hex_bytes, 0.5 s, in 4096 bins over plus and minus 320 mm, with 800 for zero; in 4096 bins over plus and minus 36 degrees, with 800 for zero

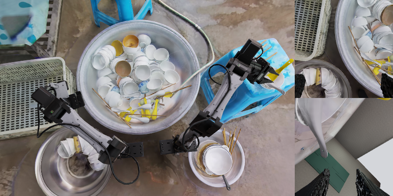R 533 772 308, 93 27 -25, 37 -71 60, 36. L -357 868 232, -14 89 43, 95 -1 32, 94. Camera 1418, 0 96 27, 100 0 0

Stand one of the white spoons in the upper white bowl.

7C17996EB93DA1EDCA76880080080080080080000F
